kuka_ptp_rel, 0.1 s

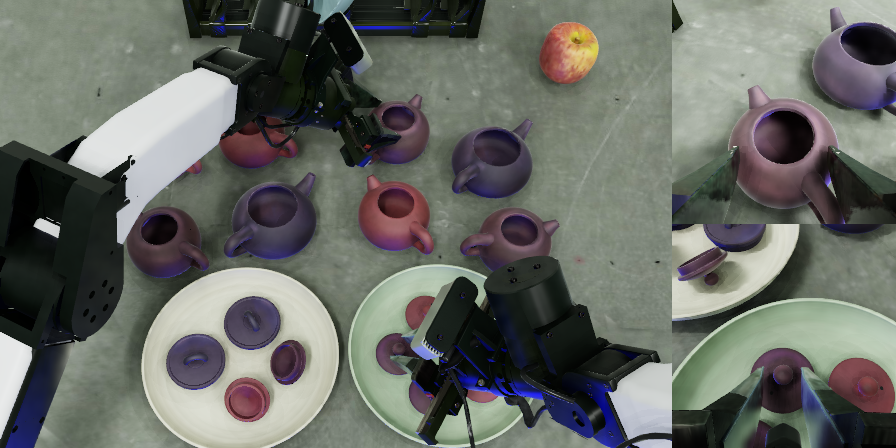R joints 32 84 29 8 -20 -23, 259 -78 33, 35 61 -71, 87 -49 1, 22. L joints -26 147 126 -24 31 30, 539 -57 56, 29 -73 -62, -93 -37 1, 54. Camera -15 -3 724, 52 0 -85, 1 -100 1

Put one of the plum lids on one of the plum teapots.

R: PTP_REL {A1 -0.01, A2 0.03, A3 -0.04, A4 0.11, A5 -0.01, A6 -0.01}
R: GRIP(22.0)
L: PTP_REL {A1 -0.01, A2 -0.01, A3 -0.01, A4 -0.02, A5 -0.05, A6 0.00}
L: GRIP(54.4)
